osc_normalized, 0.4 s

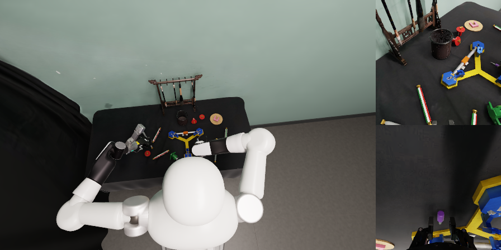R 422 -65 30, 37 3 -93, -9 100 0, 27. L 449 256 152, 50 -50 -71, -71 -71 0, 20. Camera 0 -2 1267, 44 0 -90, -5 -100 -2

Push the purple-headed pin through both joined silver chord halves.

[0.022, 0.002, -0.066, 0.000, 0.001, 0.000, 0.19, 0.000, 0.000, 0.000, 0.000, 0.000, 0.000, 0.43]
